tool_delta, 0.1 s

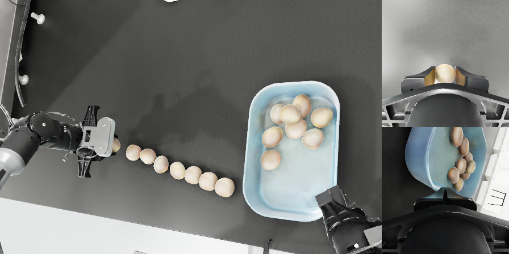R -106 623 49, -31 57 76, -24 -82 52, 0. L -617 645 193, -2 100 7, 15 -6 99, 35. Camera 693, -50 83 26, 86 52 0

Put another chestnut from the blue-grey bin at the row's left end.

R500494500503500500500 L501499517506497501482
